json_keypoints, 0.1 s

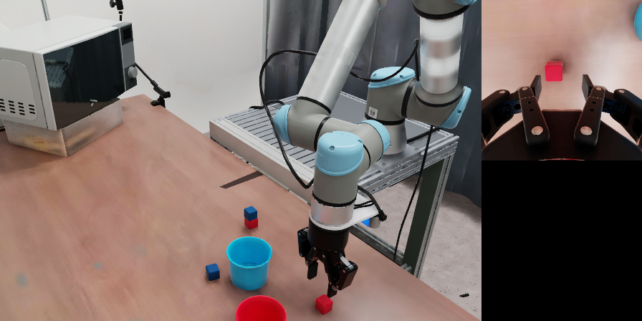R 544 292 63, 0 0 -100, -6 -100 0, 56. Camera 1054 710 713, -51 -70 -50, -81 59 0
{"arm": {"points": [544.4, 291.5, 182.9, 546.7, 329.7, 63.0, 541.8, 254.1, 62.8]}}

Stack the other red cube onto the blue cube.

{"arm": {"points": [544.3, 302.6, 177.9, 546.2, 341.0, 58.0, 541.9, 264.8, 57.8]}}
